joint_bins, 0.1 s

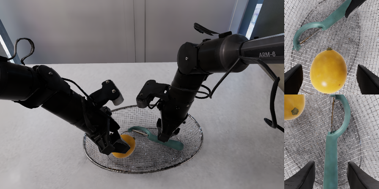R joints 29 111 -75 15 54 -51, 328 -82 65, 2 22 -98, 93 -36 -6, 41. L joints -29 102 -56 -53 34 76, 297 35 80, 13 -57 -81, -91 -39 13, 72. Camera -3 -22 469, 77 0 -64, -1 -100 0

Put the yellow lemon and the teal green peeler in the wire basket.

126 112 136 130 128 125 109 132 116 128 138 139 118 185
